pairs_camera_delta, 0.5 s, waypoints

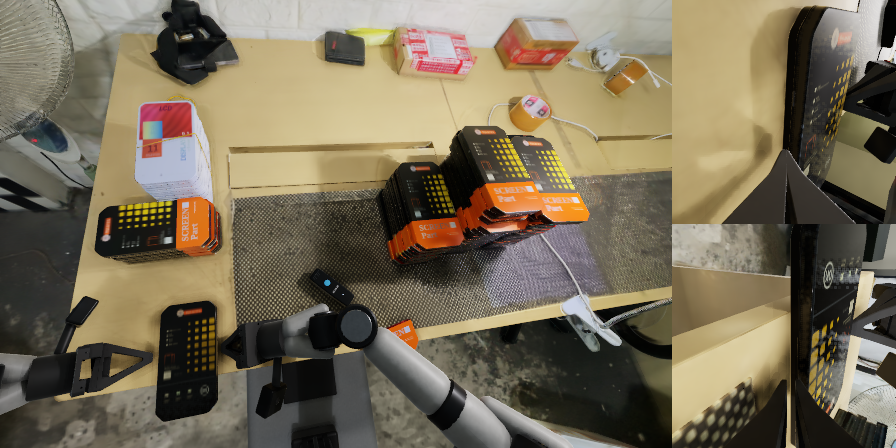R -198 225 502, -89 28 35, -42 -24 -88, 5. L -332 234 477, 73 12 67, 66 -36 -66, 0. Camera 583, 14 -35 -93

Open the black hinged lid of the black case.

R: position x=-7 y=+3 z=+6 rotation rx=+0.2 ry=-0.4 rz=-0.3 grip=+1 | L: position x=+17 y=+2 z=+9 rotation rx=+0.0 ry=-0.8 rz=-0.9
